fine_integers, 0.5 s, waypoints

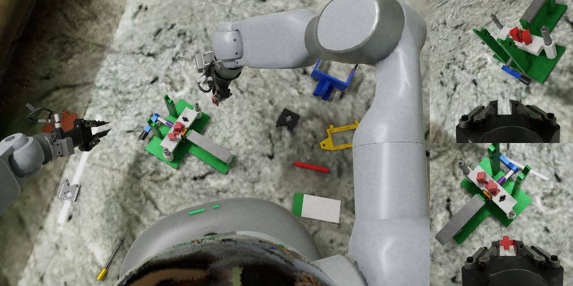R 503 -86 210, -2 15 -99, 100 1 -2, 23. L 494 240 167, 37 -53 -76, -88 5 -47, 19. Camera 115 -5 1261, 24 -5 -97, -20 -98 0
50328,-8590,21014,-21245,-21462,-1443,2262,49427,24036,16652,18452,-22339,10653,1895

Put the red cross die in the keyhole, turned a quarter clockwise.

49808,174,16645,-14080,-25748,-1452,0,49448,24024,16667,18467,-22331,10657,1788
